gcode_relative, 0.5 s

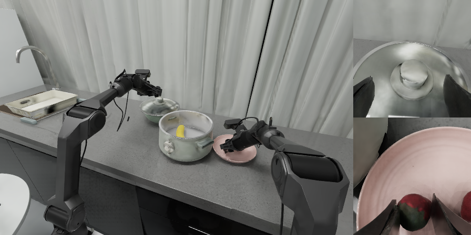R 467 -121 41, 45 44 -78, 64 -76 -6, 31. L 583 295 192, 84 1 -54, 2 -100 1, 72. Camera -156 -119 517, 81 31 -49, 36 -93 0

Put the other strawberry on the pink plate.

T1 G91 G1 X-0.4 Y1.7 Z-8.8 A0.5 B0.2 C0.4 S44.1
T2 G91 G1 X0.0 Y0.0 Z0.0 A0.0 B0.0 C0.0 S72.3
